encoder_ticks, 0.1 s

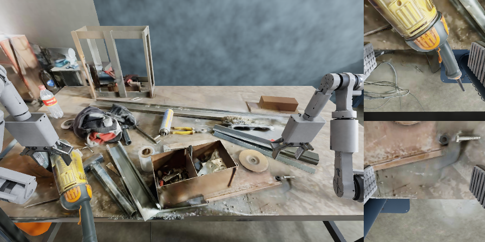R joints -60 80 119 -106 20 140 -2, 501 -406 185, 0 1 -100, 2 -100 -1, 81. L joints 38 81 -92 -110 -53 150 -55, 424 430 241, -1 1 -100, 1 -100 -1, 81. Torso joints 283. Base. Camera 57 0 725, 78 0 -63, 0 -100 0
1362,2961,3397,844,2270,3640,2025,81,2479,2964,1005,797,1447,3760,1423,81,283,0,0,2048

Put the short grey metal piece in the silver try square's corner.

1362,2961,3397,844,2270,3640,2025,81,2479,2964,1005,797,1447,3760,1423,81,283,10,1,2048
